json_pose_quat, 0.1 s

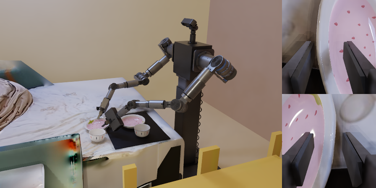R 732 -144 38, 56 44 -70, -16 -77 -61, 25. L 723 31 37, 57 -43 -70, 23 -73 64, 25. Camera 1038 1674 905, -32 -88 -34, -94 35 0
{"right": {"position": [0.732, -0.144, 0.038], "rotation": [0.290, -0.906, 0.169, -0.257], "gripper": 0.025}, "left": {"position": [0.723, 0.031, 0.037], "rotation": [0.300, 0.896, 0.214, 0.247], "gripper": 0.025}}

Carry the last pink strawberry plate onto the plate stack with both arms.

{"right": {"position": [0.733, -0.145, 0.038], "rotation": [0.291, -0.906, 0.170, -0.256], "gripper": 0.026}, "left": {"position": [0.725, 0.033, 0.036], "rotation": [0.302, 0.898, 0.206, 0.244]}}
